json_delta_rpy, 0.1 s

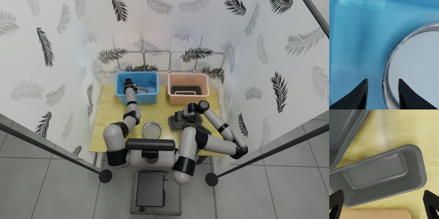R 306 -187 184, 0 0 -100, 4 100 0, 89. L 592 220 56, 33 8 -94, 23 -97 0, 34. Camera -185 -43 1275, 47 -1 -88, 2 -100 2

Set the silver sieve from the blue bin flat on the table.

{"left": {"position": {"x": 0.5, "y": 1.6, "z": -1.1}, "rotation": {"roll": 0.0, "pitch": -0.2, "yaw": 0.0}}}
